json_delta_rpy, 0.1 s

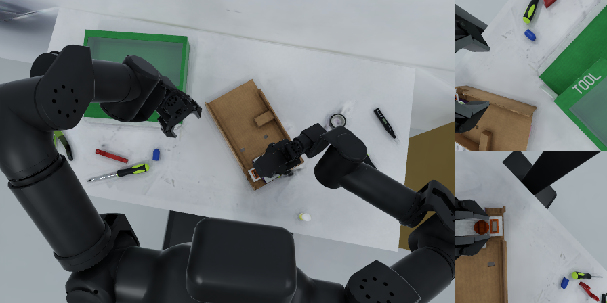R 269 -54 109, -30 38 -87, 77 64 1, 22. L 344 184 174, -16 -19 -97, 77 -64 0, 75. Camera 153 29 1191, 13 3 -99, 17 -98 0

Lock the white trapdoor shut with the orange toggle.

{"right": {"position": {"x": -1.4, "y": 0.6, "z": -1.8}, "grip": 0.00}}
